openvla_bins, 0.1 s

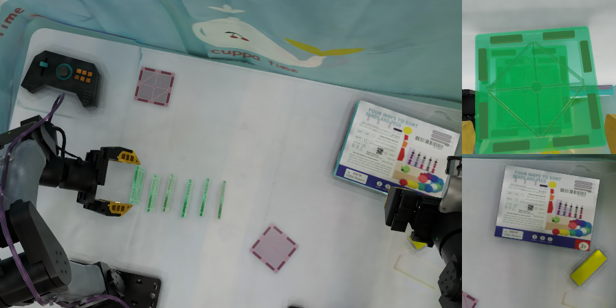R 304 69 783, 9 -38 92, 99 17 -3, 93. L -197 58 1017, 80 18 58, 16 -98 8, 74. Camera 1087, 1 -9 -100

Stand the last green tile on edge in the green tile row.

128 128 128 128 128 128 255 128 128 128 128 128 128 178
